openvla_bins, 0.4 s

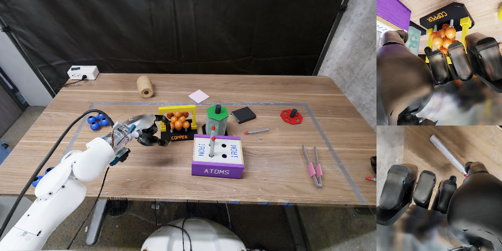R 634 170 653, 16 70 70, -19 71 -67, 25, tips -21 -143 240, -20 -178 240, -3 -138 146, 20 -138 142, 36 -148 131. L -70 32 677, 65 39 65, -8 -82 57, 38, tips -32 143 230, -32 189 231, -6 148 137, 11 154 131, 27 162 117. Camera 631, -1 -68 -73

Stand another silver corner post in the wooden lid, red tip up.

131 130 130 128 131 127 74 128 128 128 128 128 128 128 128 128 128 128 128 128 128 128 128 128 128 128 128 128 108 128 128 128 128 128 128 128 128 128 128 128 128 128 128 128
